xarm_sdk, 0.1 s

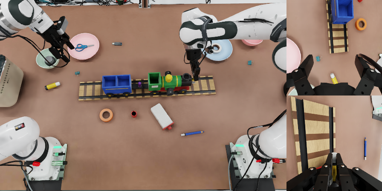R 371 -269 89, -63 -20 -75, -77 -2 64, 10. L 428 372 244, -25 -37 -89, -97 3 26, 87. Camera -94 16 1035, 36 1 -93, -1 -100 -1
right.set_servo_cartesian([371.5, -268.7, 88.7, 139.5, -8.0, -81.7])
right.set_gripper_position(100)
left.set_servo_cartesian([427.6, 372.4, 244.3, 163.9, -21.5, -85.8])
left.set_gripper_position(847)

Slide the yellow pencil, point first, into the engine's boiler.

right.set_servo_cartesian([370.0, -270.4, 88.1, 139.6, -8.2, -81.5])
right.set_gripper_position(4)
left.set_servo_cartesian([427.6, 372.4, 244.2, 163.9, -21.5, -85.7])
left.set_gripper_position(846)
